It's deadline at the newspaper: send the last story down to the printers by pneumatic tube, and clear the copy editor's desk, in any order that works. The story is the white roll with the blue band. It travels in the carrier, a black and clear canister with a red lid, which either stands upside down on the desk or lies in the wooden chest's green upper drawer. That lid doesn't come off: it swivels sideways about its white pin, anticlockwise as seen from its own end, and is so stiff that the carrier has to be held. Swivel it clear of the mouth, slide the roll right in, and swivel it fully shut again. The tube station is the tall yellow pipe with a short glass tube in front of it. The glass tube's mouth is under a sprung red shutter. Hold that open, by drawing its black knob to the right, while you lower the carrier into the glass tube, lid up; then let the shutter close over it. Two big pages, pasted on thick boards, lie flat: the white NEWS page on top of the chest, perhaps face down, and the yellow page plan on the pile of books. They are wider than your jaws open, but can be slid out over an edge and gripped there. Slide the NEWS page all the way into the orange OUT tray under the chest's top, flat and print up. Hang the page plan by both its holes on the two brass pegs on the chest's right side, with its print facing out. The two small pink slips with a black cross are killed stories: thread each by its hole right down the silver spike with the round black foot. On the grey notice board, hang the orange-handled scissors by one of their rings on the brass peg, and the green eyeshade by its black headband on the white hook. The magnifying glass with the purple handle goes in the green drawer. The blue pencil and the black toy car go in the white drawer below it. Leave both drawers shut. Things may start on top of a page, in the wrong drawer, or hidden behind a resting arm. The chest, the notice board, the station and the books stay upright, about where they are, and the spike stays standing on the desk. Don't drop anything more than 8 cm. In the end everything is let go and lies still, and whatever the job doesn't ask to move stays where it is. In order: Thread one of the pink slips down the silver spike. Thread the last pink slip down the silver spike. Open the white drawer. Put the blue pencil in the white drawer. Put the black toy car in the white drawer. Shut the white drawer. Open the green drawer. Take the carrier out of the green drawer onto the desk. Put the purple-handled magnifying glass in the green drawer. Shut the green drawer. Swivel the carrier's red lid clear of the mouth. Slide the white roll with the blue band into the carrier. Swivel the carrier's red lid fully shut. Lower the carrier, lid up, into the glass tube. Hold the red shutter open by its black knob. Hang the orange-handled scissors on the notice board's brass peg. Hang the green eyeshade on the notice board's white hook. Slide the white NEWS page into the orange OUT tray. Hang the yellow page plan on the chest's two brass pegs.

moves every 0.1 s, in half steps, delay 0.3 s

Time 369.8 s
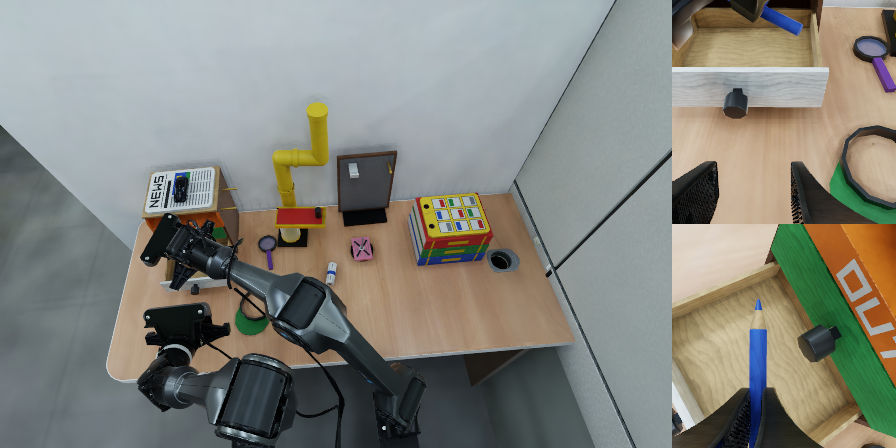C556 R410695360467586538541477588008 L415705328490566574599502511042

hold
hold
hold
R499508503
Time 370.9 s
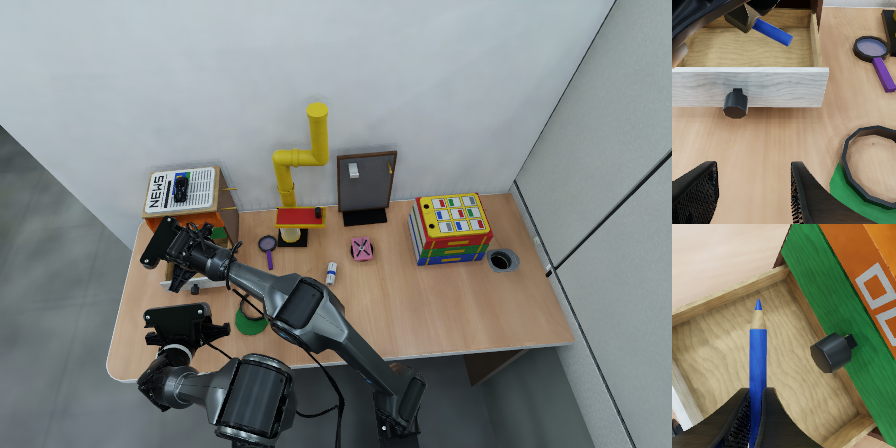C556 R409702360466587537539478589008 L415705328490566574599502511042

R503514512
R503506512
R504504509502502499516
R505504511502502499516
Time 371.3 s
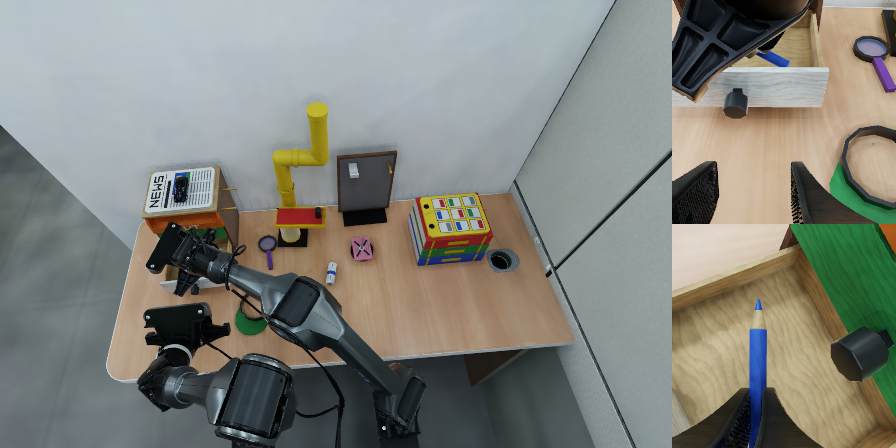C556 R408706361466587536539478589008 L415705328490566574599502511042

R504502509503502501509
R505500508
R505500508
R503498505
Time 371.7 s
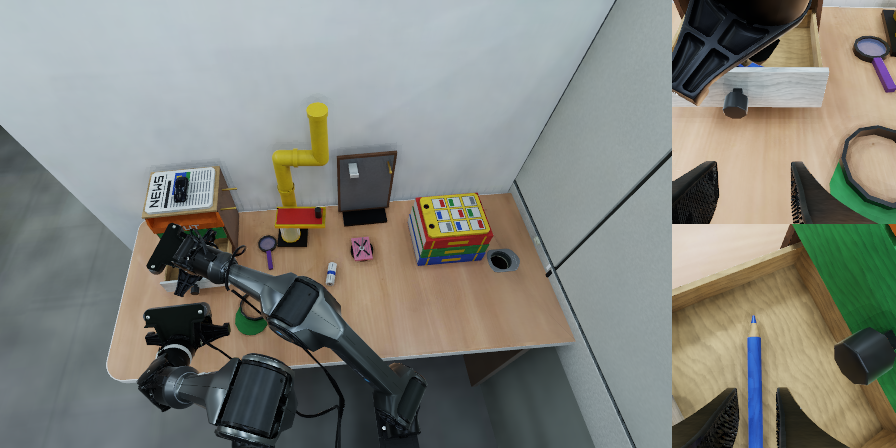C556 R408707362466587536539478589023 L415705328490566574599502511042

R503486501
R501474494
R502452489
R502436482
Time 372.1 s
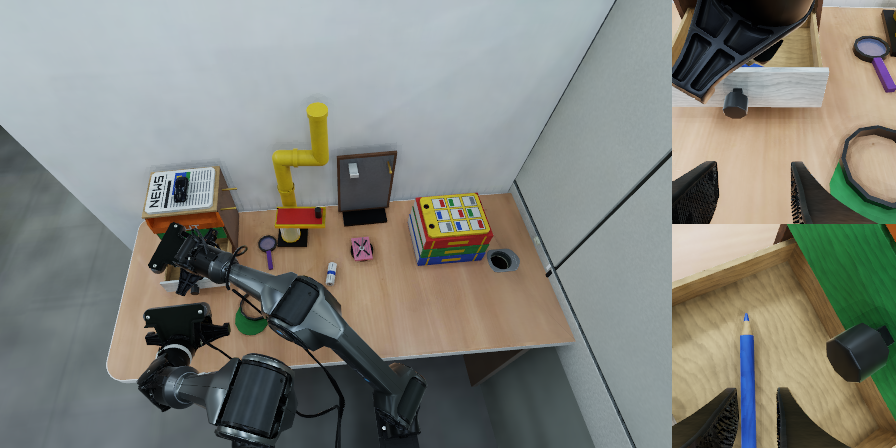C556 R409707362466586537539477589023 L415705328490566574599502511042

R501434480
R500442481
R498464482
R497482485
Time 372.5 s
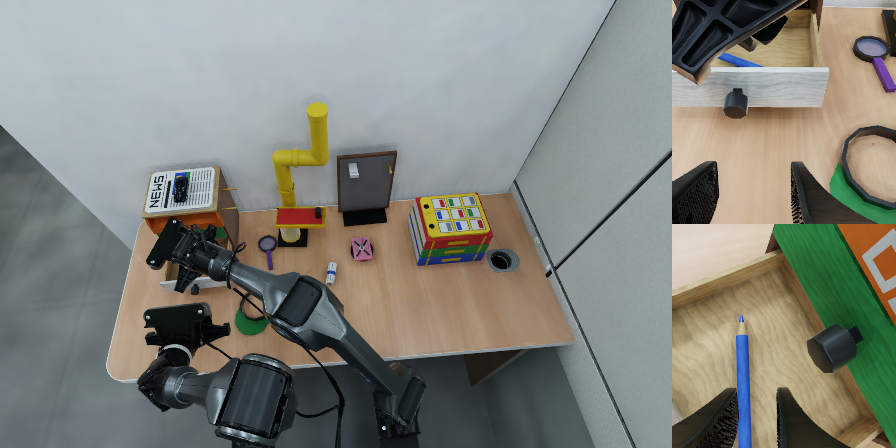C556 R410700362467586538541477588023 L415705328490566574599502511042

R496492486
R495492489
R495492489
R496494491
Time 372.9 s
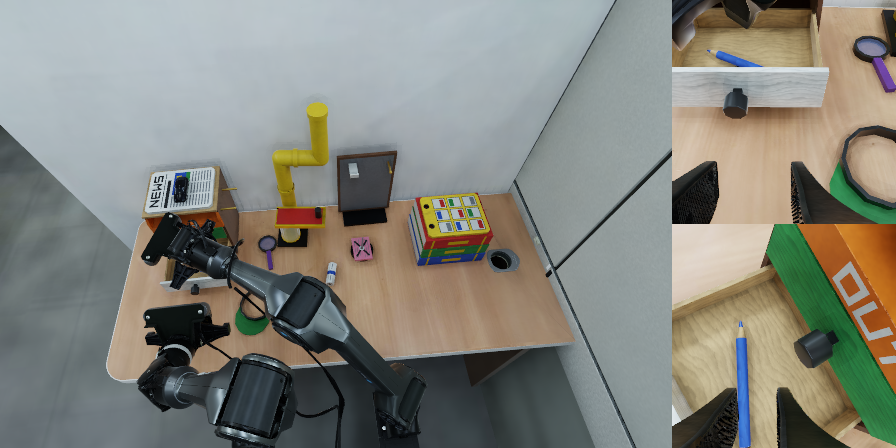C556 R410697362467586539541476588023 L415705328490566574599502511042

R496496493
R498496497
hold
hold
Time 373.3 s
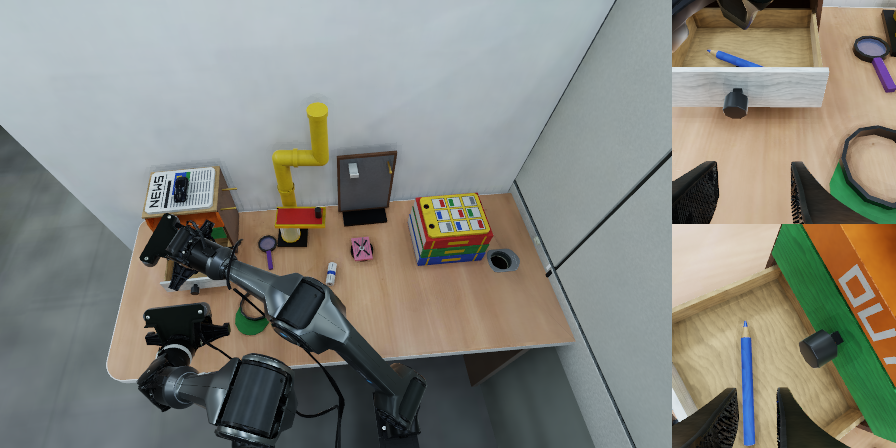C556 R410696360466586538540477588023 L415705328490566574599502511042

hold
R513500501
R526500500500504500500
R549504502500508500500
R564508504500510500500
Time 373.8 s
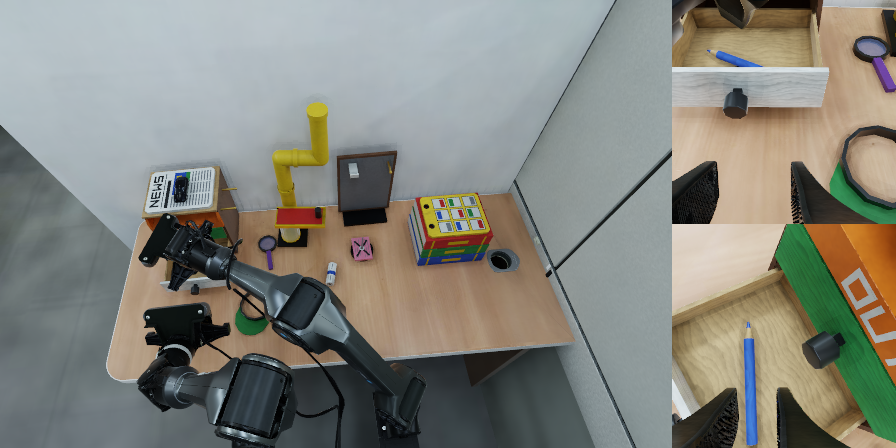C556 R411695360466586538540477589023 L415705328490566574599502511042

R577508512500514500500
R582506516503514501500
R582504516503514501500
R581506514503514501500
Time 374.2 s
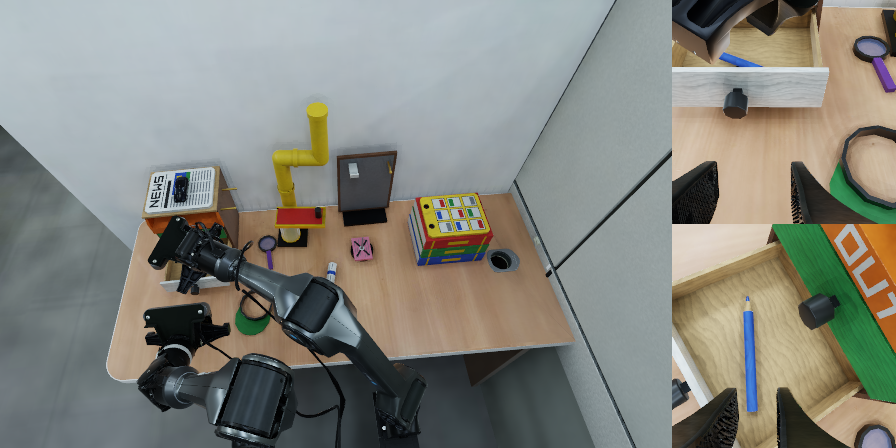C556 R420695358468587538543478587023 L415705328490566574599502511042

R582506513503514501500 L494490509499502498500
R582506513503514501500 L486480516499504498500
R570506512503512501500 L474462529497508495500
R555506512503510501500 L467450541494512494500
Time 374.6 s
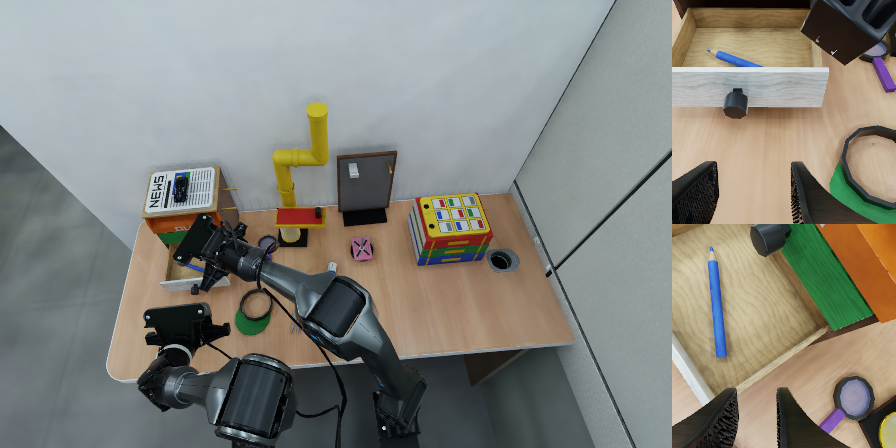C556 R432695359471587540549478584023 L415705328490566574599502511042

R545506511503508501500 L467444548491514494505
R544506509503508501500 L469442551491514494505
R537506509502508499500 L471444555488512493500
R532506508502506499500 L472446556488510493500
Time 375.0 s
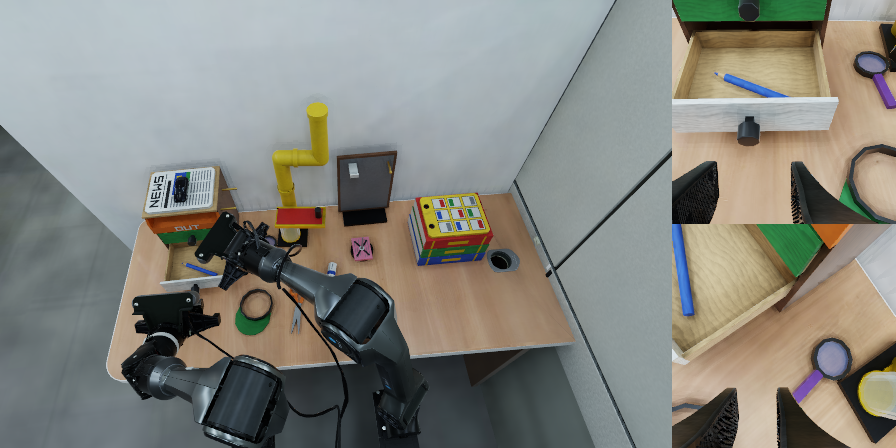C556 R443695359473587542554477581023 L410696335496568573600500505045

R527506509 L476448558488508496500
R527506509500504500500 L477448560489506498500
R520506509 L480448561490504499506
R512508507 L481448562490502499506
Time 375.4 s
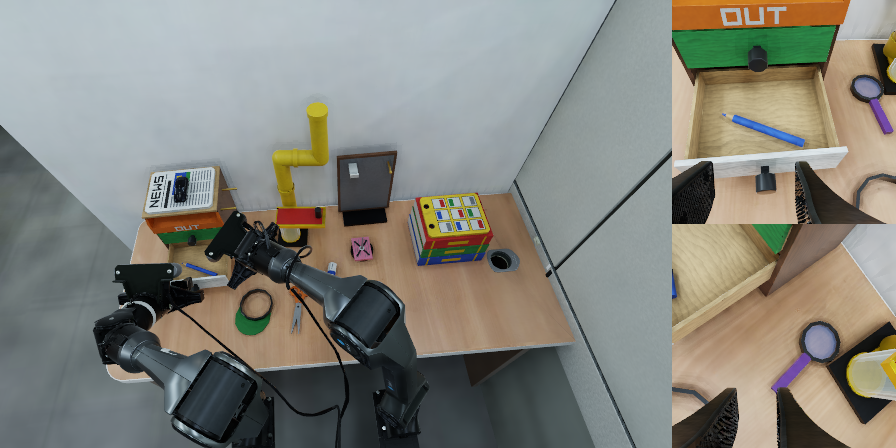C556 R447695360474587543556477580023 L405687344503572569600497499046

R505508504 L485448565491500501505
R504508502 L486448566492500503500
R504508502 L489446567492498503500
R504508502 L491446568495496503500
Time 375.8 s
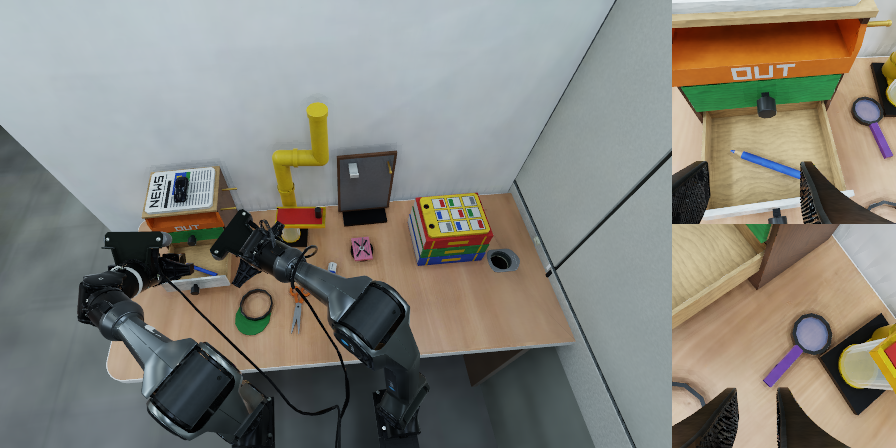C556 R449695360475587543557477579023 L403680353505575566600497497053

R502506503 L494446568496494505500
R502504503 L497446569498492504500
R501502502 L500446569500490504500
L502448565500490504500
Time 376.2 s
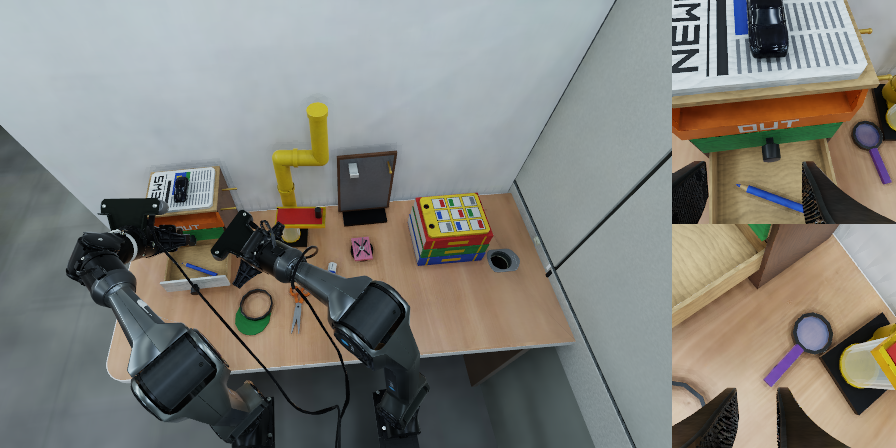C556 R449695360474586543557477579023 L402670365504578563600498497053

L503462548500492504500
L502466539502494503500
L502470537502494503500
L502470537505494504500
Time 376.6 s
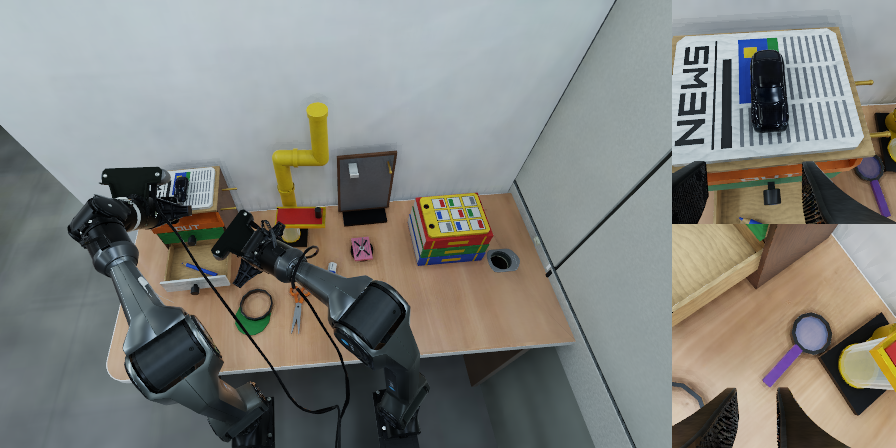C556 R449695361474586543557477579023 L403664374500578562600499501053

L502472532505494504500
L501476528503496505500
L499478524502496503500
L500480522
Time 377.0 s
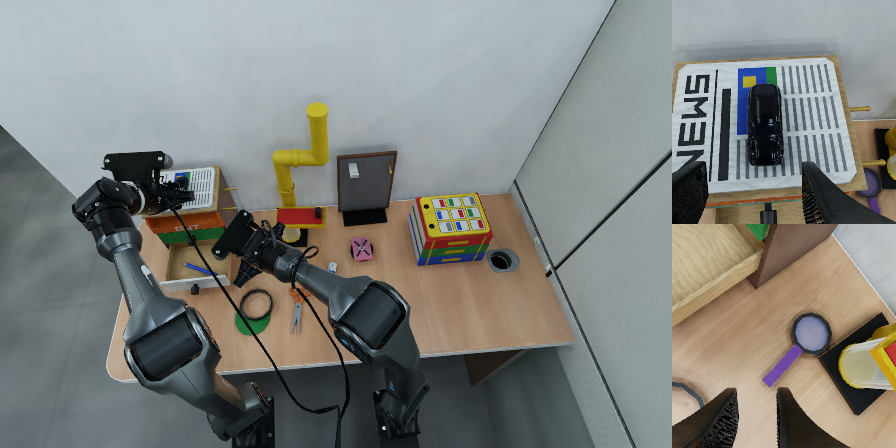C556 R449695361474586543557477579023 L404660378498578563600500503053

L500480522504496502500
L500480522505496504500
L500482522505496504500
L499484517505498504500
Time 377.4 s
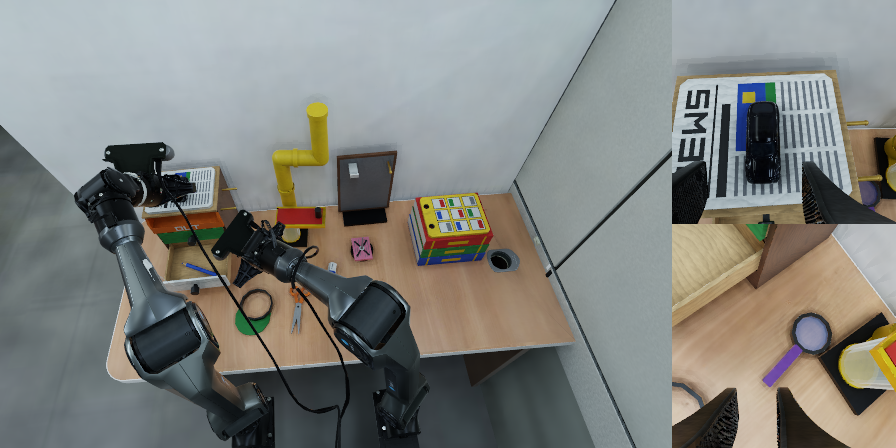C556 R449695361474586543557477579023 L404658381497578562600500504053

L497488514505498504500
L498490511
L497490509
L495490510
